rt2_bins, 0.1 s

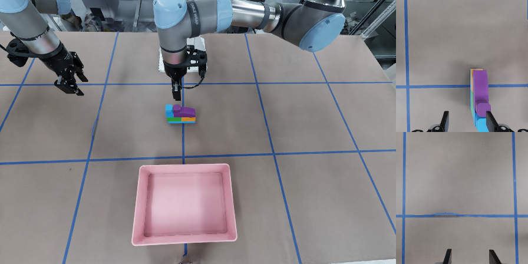R 376 -369 194, -1 0 -100, -100 2 1, 60. L 387 -21 166, 0 0 -100, 100 -3 0, 60. Camera 807 6 707, -41 7 -91, 6 100 5

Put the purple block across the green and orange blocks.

0 128 128 128 128 128 128 81 117 125 130 128 128 128 80
